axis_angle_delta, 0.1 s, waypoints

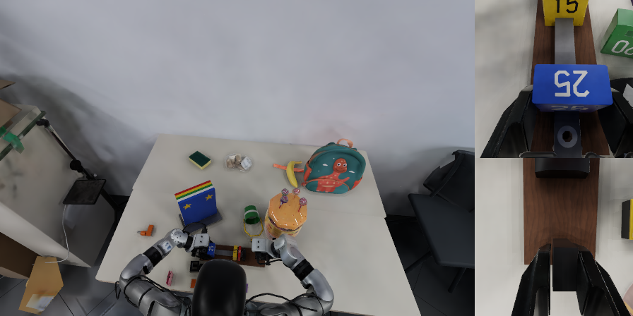R 254 -134 31, 1 42 -91, 100 -1 0, 14. L 257 69 28, -2 -78 -62, -100 2 0, 45. Camera -78 -38 1030, 64 3 -77, 8 -100 3

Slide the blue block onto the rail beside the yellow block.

right position: 0.0 0.0 0.0; rotation: 0.28 0.85 -0.44 0.7; gripper: 0.0
left position: -0.1 -4.6 -0.1; rotation: 0.72 0.39 0.57 0.9; gripper: 3.9
